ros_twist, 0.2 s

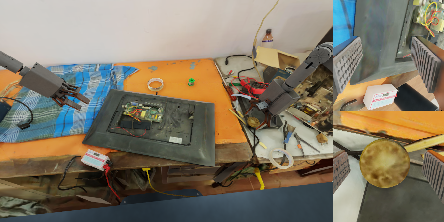R 413 -431 50, -2 17 -99, 98 18 1, 72. L 511 297 129, -6 -59 -81, -3 -81 59, 51. Base. Head -6 53. Camera 61 -5 634, 60 -6 -80, -10 -100 1

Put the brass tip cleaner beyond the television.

right_twist: {linear: {x: -0.002, y: 0.003, z: -0.021}, angular: {x: 0.00, y: 0.01, z: 0.00}}
right_gripper: {position: 0.072}
left_twist: {linear: {x: 0.000, y: 0.000, z: 0.000}, angular: {x: 0.00, y: 0.00, z: 0.00}}
left_gripper: {position: 0.054}
cmd_vel: {linear: {x: 0.000, y: 0.000}, angular: {z: 0.00}}
head: {pan: 0.00, tilt: 0.00}
